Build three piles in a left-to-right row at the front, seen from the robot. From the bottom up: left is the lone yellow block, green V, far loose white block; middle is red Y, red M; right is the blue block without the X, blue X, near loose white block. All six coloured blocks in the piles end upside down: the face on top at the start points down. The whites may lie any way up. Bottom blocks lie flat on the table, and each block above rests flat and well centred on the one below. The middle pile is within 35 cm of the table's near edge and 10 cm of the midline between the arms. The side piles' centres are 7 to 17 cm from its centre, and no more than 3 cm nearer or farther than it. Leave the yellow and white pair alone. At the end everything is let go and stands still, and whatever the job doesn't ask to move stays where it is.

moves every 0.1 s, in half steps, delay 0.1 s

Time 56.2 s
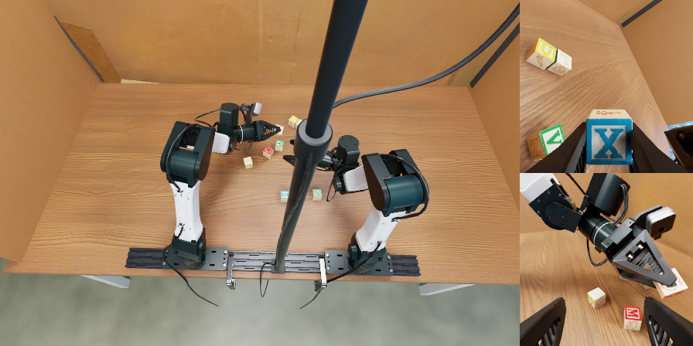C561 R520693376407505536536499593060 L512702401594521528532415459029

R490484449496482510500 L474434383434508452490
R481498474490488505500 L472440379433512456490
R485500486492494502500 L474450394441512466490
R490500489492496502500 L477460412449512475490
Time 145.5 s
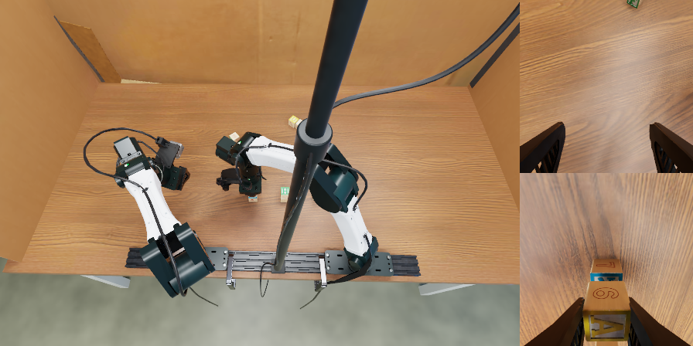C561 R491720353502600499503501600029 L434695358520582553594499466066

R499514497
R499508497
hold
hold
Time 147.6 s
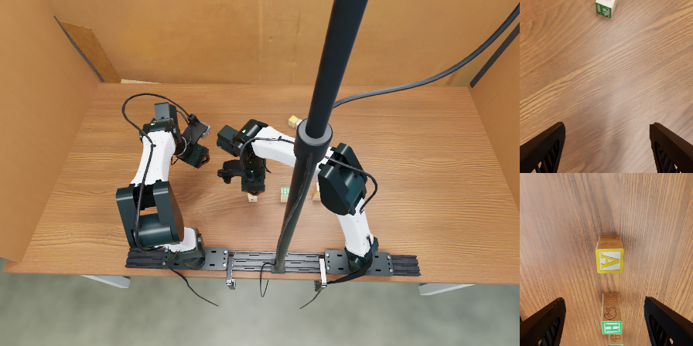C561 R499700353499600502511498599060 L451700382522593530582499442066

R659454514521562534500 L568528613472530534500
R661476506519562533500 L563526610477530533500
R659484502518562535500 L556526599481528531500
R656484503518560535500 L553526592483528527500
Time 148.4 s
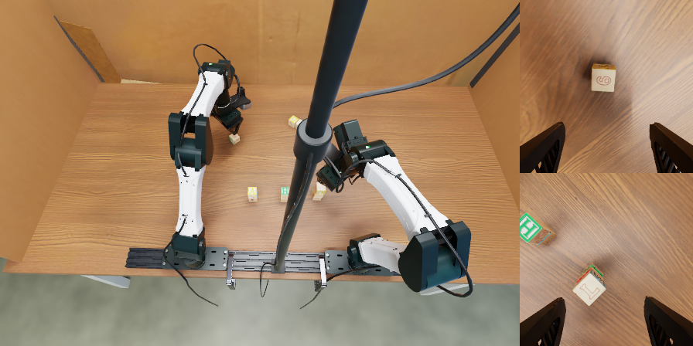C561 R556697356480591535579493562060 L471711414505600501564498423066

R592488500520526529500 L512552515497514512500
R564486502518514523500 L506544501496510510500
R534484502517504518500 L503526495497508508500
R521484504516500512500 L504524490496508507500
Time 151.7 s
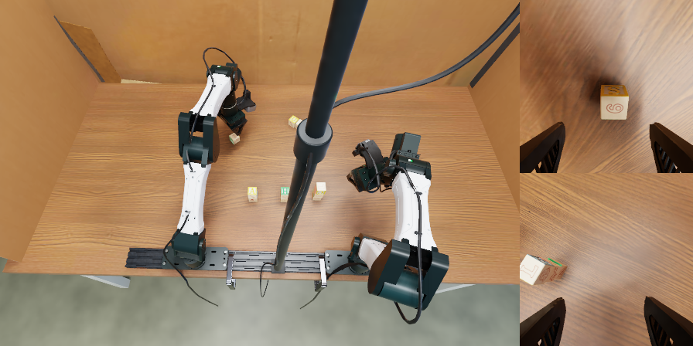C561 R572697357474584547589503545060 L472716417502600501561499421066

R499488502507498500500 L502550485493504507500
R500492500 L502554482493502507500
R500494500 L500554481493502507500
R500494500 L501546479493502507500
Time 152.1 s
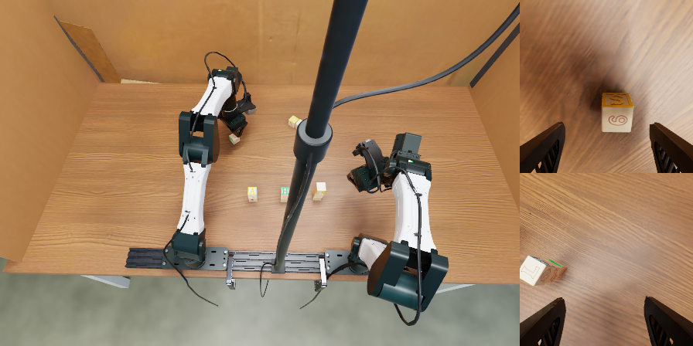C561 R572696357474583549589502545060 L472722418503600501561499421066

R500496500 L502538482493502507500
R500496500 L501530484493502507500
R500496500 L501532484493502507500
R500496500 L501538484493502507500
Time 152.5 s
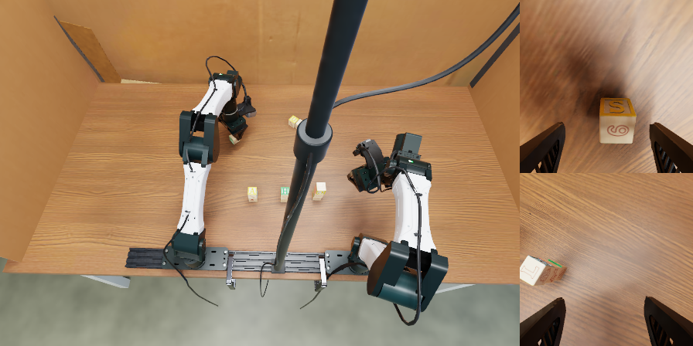C561 R572696357474583549589502545060 L472724418503600501561499421066

R500496500 L500544481493502507500
R499496502 L501542479493502507500
L499534478490502508500
L500526481493502507500
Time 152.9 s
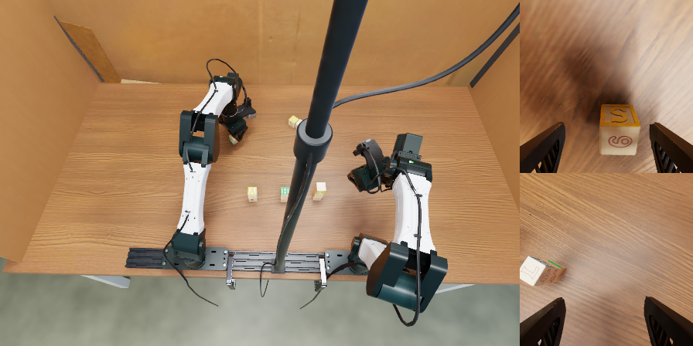C561 R572696357474583550589501545060 L472727418503600502561500421066

L500524481493502507500
L500524481493502507500
L500524481493504507500
L500524481493504507500
L500522481493504507500
L500522481493502507500
L502522482493502507500
L502522482493502507500
L502522482493504507500
L499522483493504507500
L501522484493504507500
L502522482493502507500
L502522482493502507500
L501522484493502507500
L501522484493504507500
L502522482493504507500
L501522484493504507500
L500522481493502507500
L501522484493502507500
L502522482493502507500
L501522484493504507500
L502522482493504507500
L502522482493504507500
L501526479493504507500
L500530477493504507500
L500532474493504507500
L503528473493504507500
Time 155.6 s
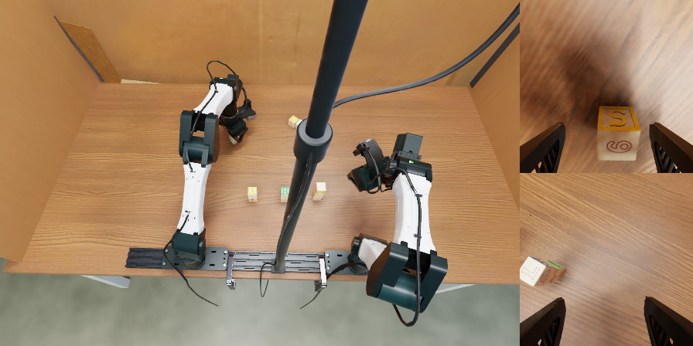C561 R572696357474583550589501545060 L472729417502600500561499421066

L502518478496504507500
L503512480496504507500
L502500489496504507500
L502490497499504506500
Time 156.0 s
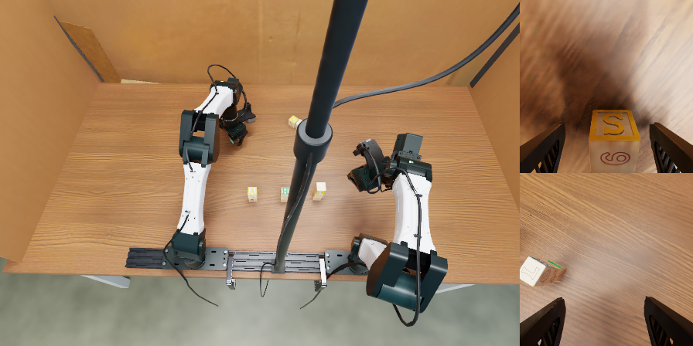C561 R572696357474583550589501545060 L472731416502600499561498421066

L504490500499504506500
L504496500501504506500
L504504498499504506500
L503510492496504507500
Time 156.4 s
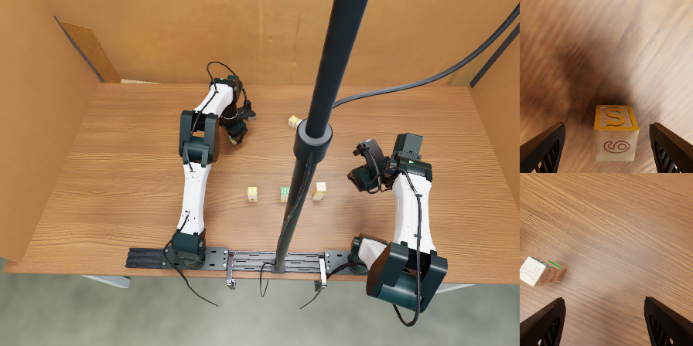C561 R572696357474583550589501545060 L472729416502600500561498421066

L503508492496504507500
L501510494499504506500
L501512494499504506500
L502512489496504507500
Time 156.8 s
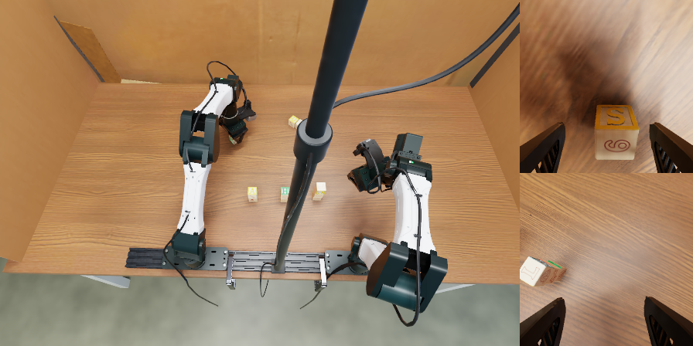C561 R572696357474583550589501545060 L472728417502600500561499421066

L502512489496504507500
L502512489496504507500
L502512489496504507500
L502512489496504507500
L503512492497504505500
L504510493498504503500
L501508494
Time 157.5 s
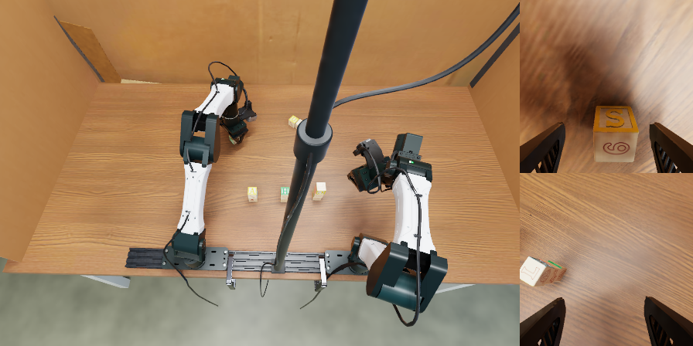C561 R572696357474583550589501545060 L472729416501600500561499421066

L500506493
L500506493
L500506493
L500506493
L500506493
L500506493
L500506493
L500506493
L500506493
L500506493
L500506493497502501460
L499504494497502501460
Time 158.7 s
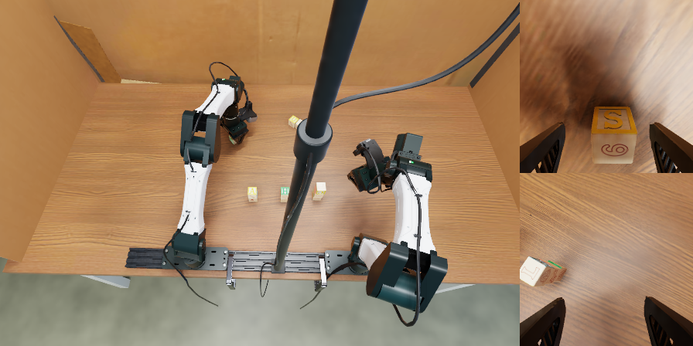C561 R572696357474583550589501545060 L472729416500600499560499420045

L499502497497500501460
L500502500499500502471
L500502500500500500473
L500502500500500500473
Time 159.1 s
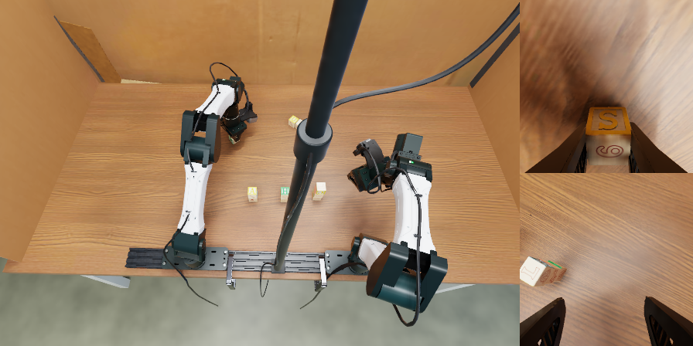C561 R572696357474583550589501545060 L472729416500600499560499420029

L500502500500500500473
L500488500
L500476500501500498490
L501436503504500493490
L503398511512500489490
L511356505519492484490
L517326492526484481490
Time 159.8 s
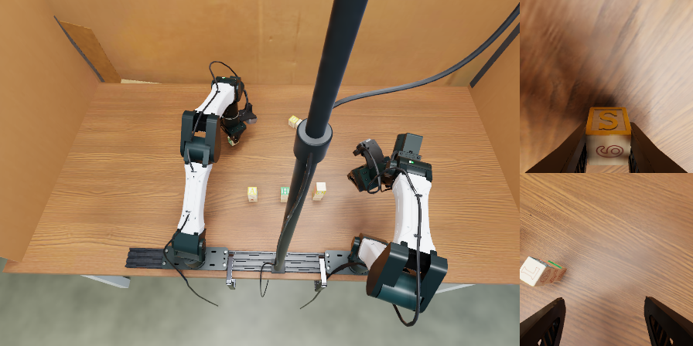C561 R572696357474583550589501545060 L472725411500600493559495420029

L526328455527464484490
L535352418522450488490
L543402378510438492490
L548436370504430493490
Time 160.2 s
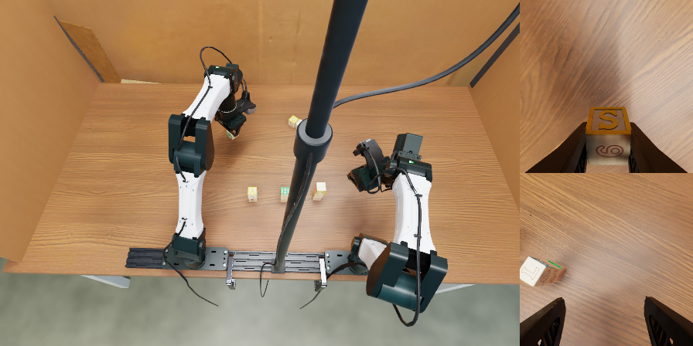C561 R572696357474583550589501545060 L476703399503600501571499430029

L541452366502424497490
L536452370503420499490
L533452375504420500490
L529456377504418500490
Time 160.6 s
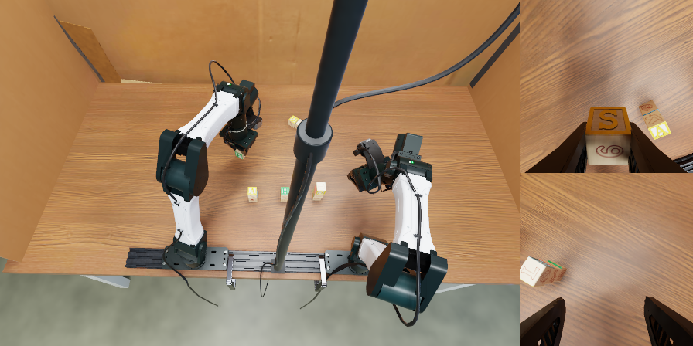C561 R572696357474583550589501545060 L484698375502600499589498455029

L525472384504422500490
L522484389504424500490
L513506423504438500490
L505522454504450500490
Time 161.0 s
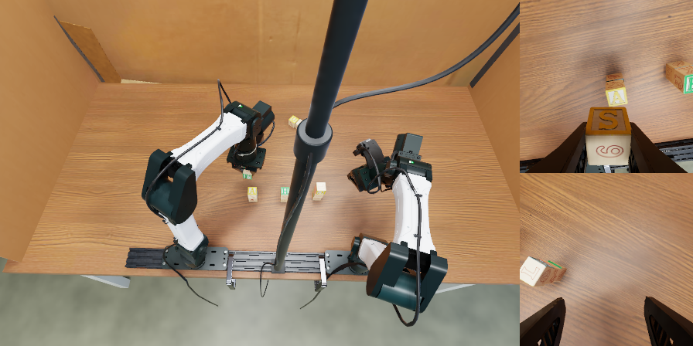C561 R572696357474583550589501545060 L489698355499600497599500483029

L500526486506466499490
L498520499507478497490
L499504506509486496490
L499494506507490497490
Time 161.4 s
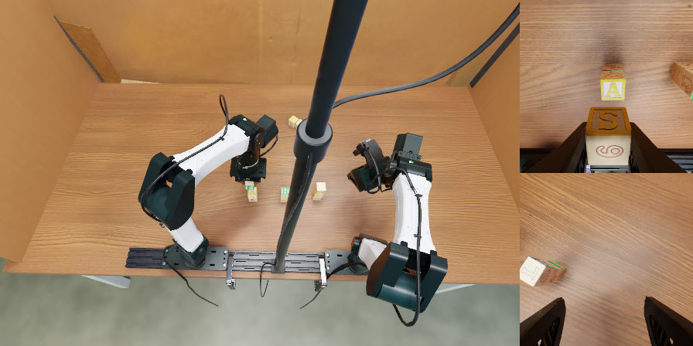C561 R572696357474583550589501545060 L489704352498600497600502495029

L499488506507492497490
L499486506508494495490
L499486506507494497490
L499486506507496497490
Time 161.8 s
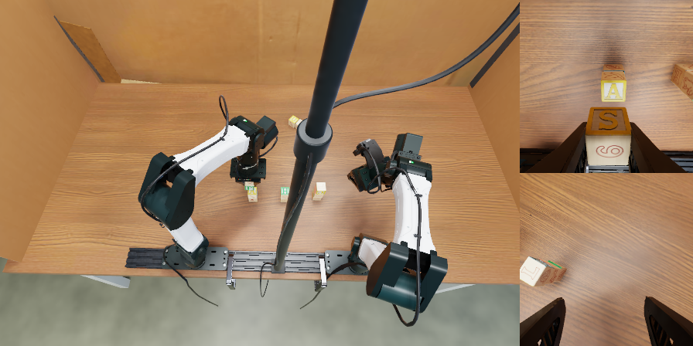C561 R572696357474583550589501545060 L489704352498600497600502496029

L499486506508496495490
L499486506508496495490
L499486506507494497490
L499486506507494497490
L499486506508494495490
L499486506508496495490
L499486506507496497490
L499486506507496497490
L499486506508494495490
L499486506508494495490
L499486506507494497490
L499486506507496497490
L499486506508496495490
L499486506508496495490
L499486506507496497490
L499486506507494497490
L499486506508494495490
L499486506508494495490
L499486506507496497490
L502498504507496497490
L507508504507496497490
L507522504507496497490
L505526503504494498490
L501528503503494499490
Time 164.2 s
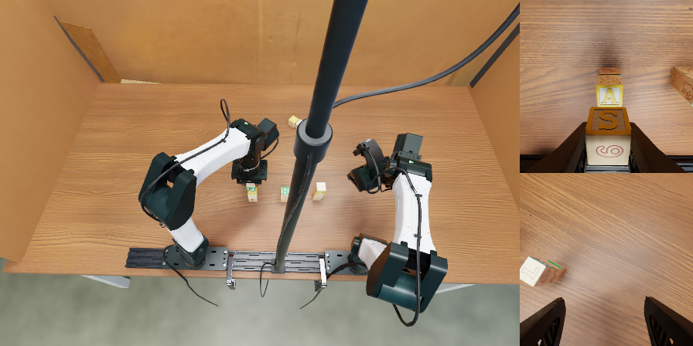C561 R572696357474583550589501545060 L490707353499600498600500496029

L501524503
L502520501
L502514504
L502514504
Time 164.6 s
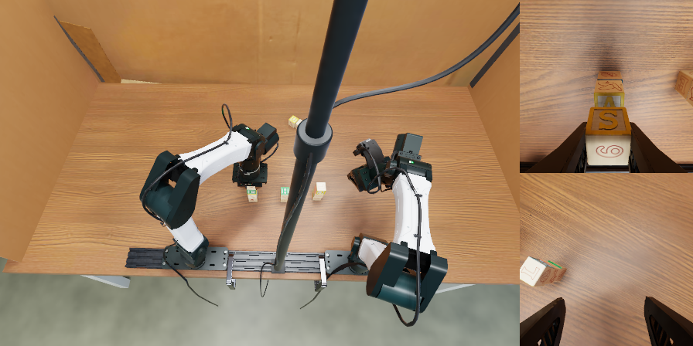C561 R572696357474583550589501545060 L490711352499600498600501496029

L500514504
L500516504
L500514504
L500508504
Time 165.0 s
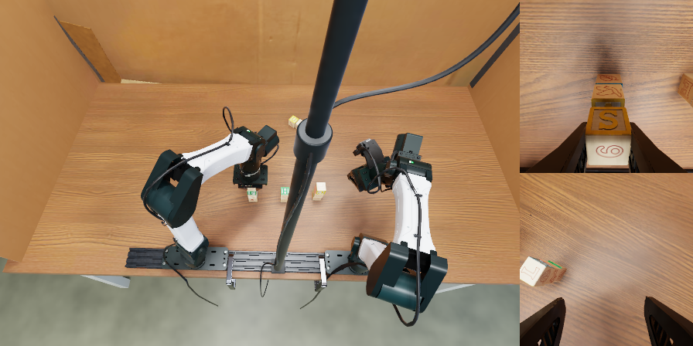C561 R572696357474583550589501545060 L490714353499600498600501496029

L500502504
L501500506
L501500506
L501498506
L500498504
L500498504
L500498504
L500498504
L500498504
L500498504
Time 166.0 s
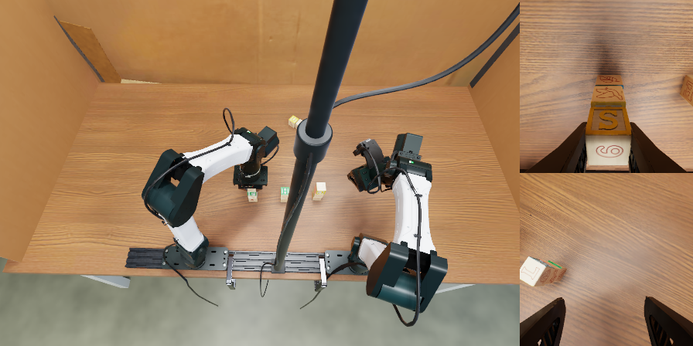C561 R572696357474583550589501545060 L490714352499600498600501497029

L500498504
L500498504
L501496503
hold
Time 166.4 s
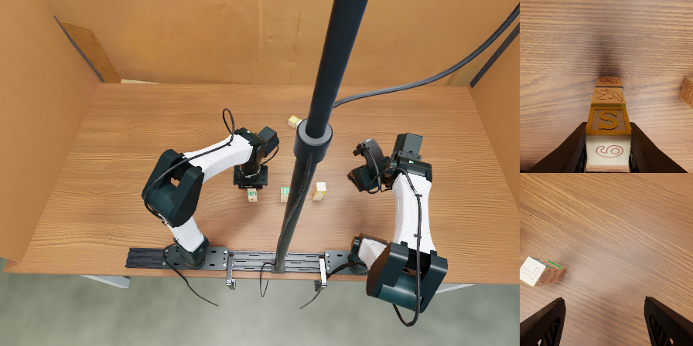C561 R572696357474583550589501545060 L490714353499600499600501498029

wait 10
L499498502
L500500500
L500500500501500498532
L500502500500500500532
L498502499498500499525
hold
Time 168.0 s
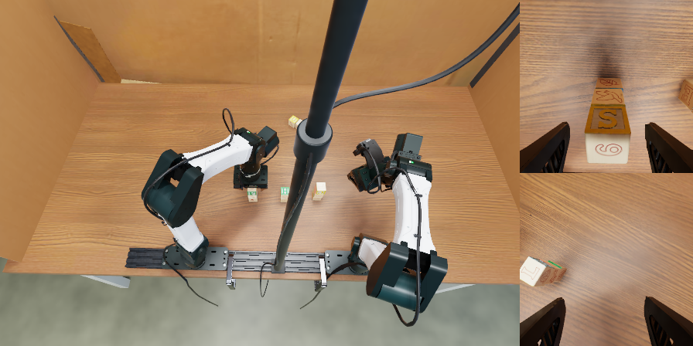C561 R572696357474583550589501545060 L490714353499600499600501498060

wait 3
L501484498
L501468498
L504422500
L511378512506500494500
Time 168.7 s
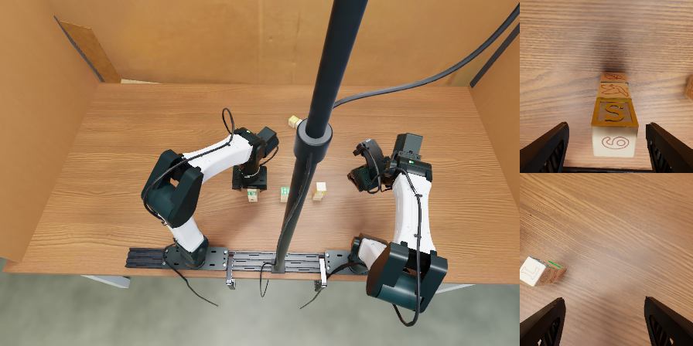C561 R572696357474583550589501545060 L488711351496600495600504498060

L485364535514506485500
L450372549518510478500
L402422552521520478500
L378462552525530478500
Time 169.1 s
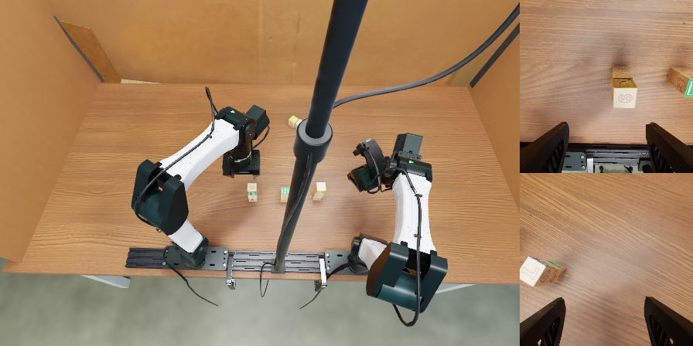C561 R572696357474583550589501545060 L480692357503600504600497499060

L366500530529540487500
L367526509529546495500
L395530494523546500500
L422524489520542503500
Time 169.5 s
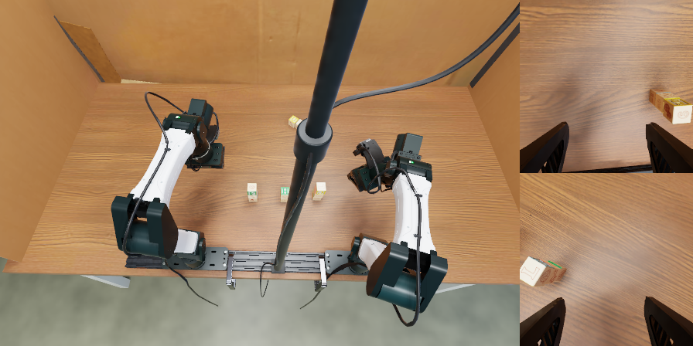C561 R572696357474583550589501545060 L456693362509597521599493490060

L456516491514536504500
L472512492511528502500
L490508496506520499500
L499506497501514498500
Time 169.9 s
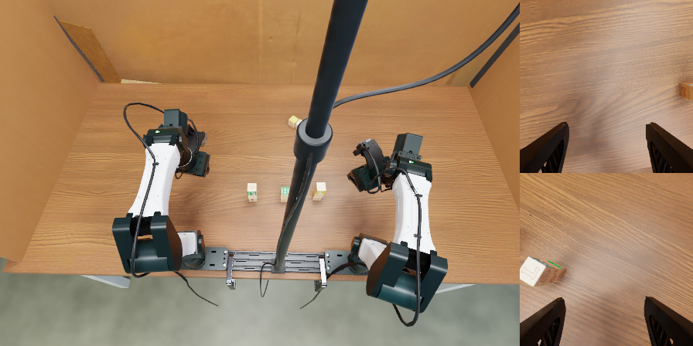C561 R572696357474583550589501545060 L448695360509596527597497477060

L504504500499510497500
L504504500499506497500
L504504500500506496500
L504504500
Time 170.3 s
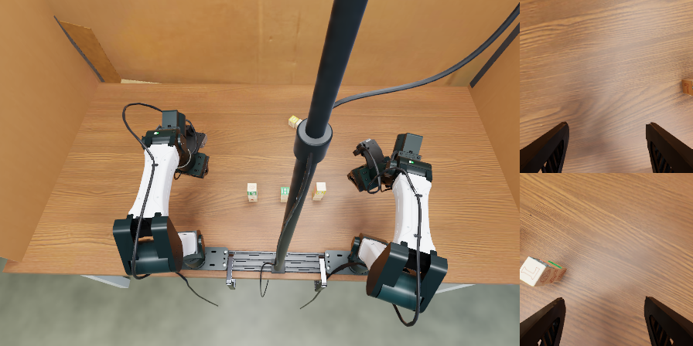C561 R572696357474583550589501545060 L449695360510596527597498474060

L504504500
L504502500
L504502500
hold
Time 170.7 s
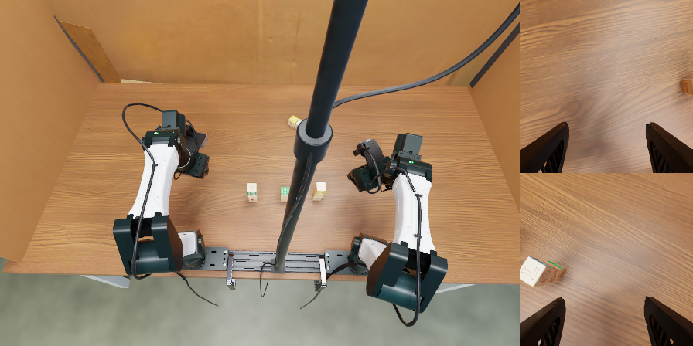C561 R572696357474583550589501545060 L449695360511596527596497473060

hold
hold
hold
hold
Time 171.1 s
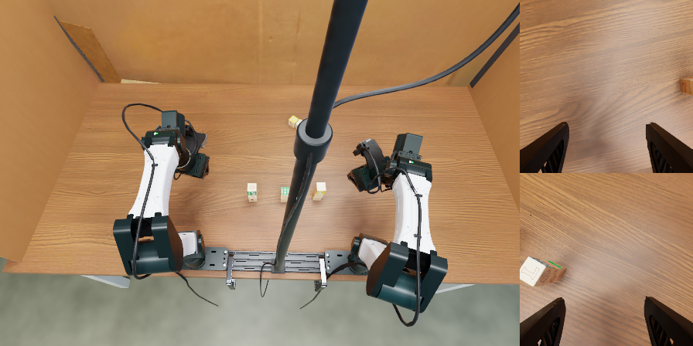C561 R572696357474583550589501545060 L449695360512596527596496473060

hold
hold
hold
hold
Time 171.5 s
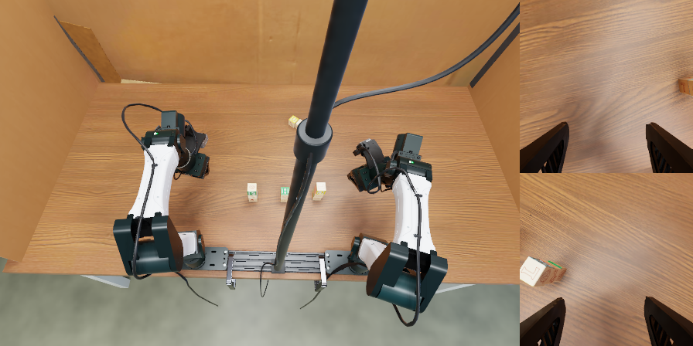C561 R572696357474583550589501545060 L449695360512596527596496472060

hold
hold
hold
hold
